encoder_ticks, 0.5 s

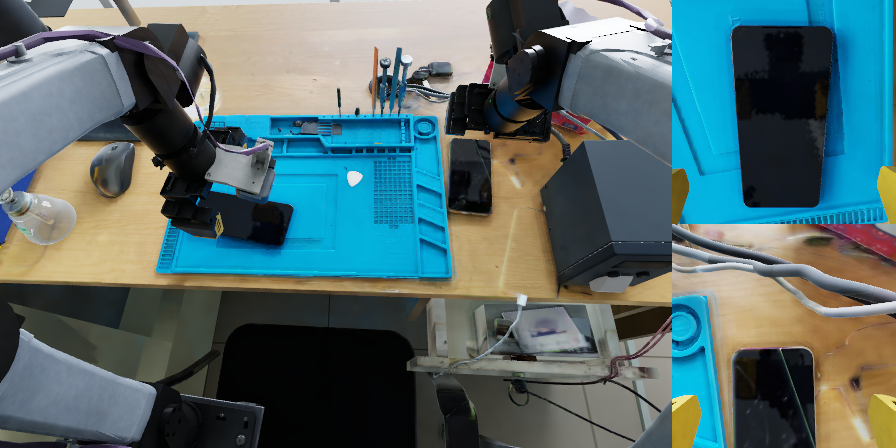R joints 18 118 92 -39 9 17, 474 -133 82, 44 -2 -90, -3 -100 1, 81. L joints 1 100 75 -65 8 96, 311 241 88, -1 -14 -99, -100 7 0, 93. Camera 79 17 552, 40 12 -91, 13 -99 -7
2249,3386,3093,1603,2148,2242,81,2064,3190,2899,1303,2136,3137,93

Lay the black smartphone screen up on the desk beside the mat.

2251,3429,3055,1689,2139,2237,80,2066,3201,2862,1355,2139,3137,93
